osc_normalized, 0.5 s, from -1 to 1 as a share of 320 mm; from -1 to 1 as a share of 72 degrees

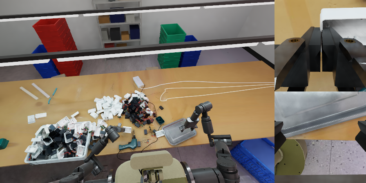R 407 -409 149, 3 1 -100, 3 -100 0, 78. L 505 170 99, 42 -19 -89, -31 -95 6, 1. Camera -98 48 1245, 69 -4 -73, -9 -100 -3

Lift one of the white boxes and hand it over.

[0.000, 0.000, 0.000, 0.000, 0.000, 0.000, -1.00, 0.016, -0.082, 0.062, -0.118, 0.094, -0.079, 1.00]
